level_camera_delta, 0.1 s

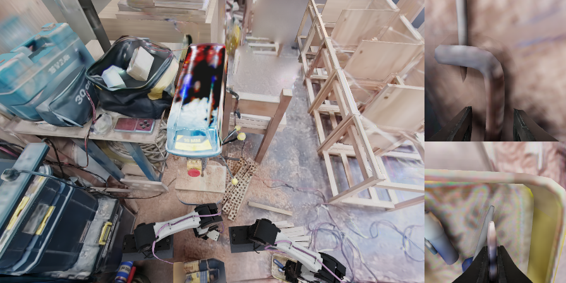R 439 1358 -30, 1 99 -11, -35 -10 -93, 6. L -36 1386 211, 18 97 17, -39 23 -89, 32. Camera 1403, 0 83 55, 100 0 0

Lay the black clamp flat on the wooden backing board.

R505498498500500499494 L500500500500500500499
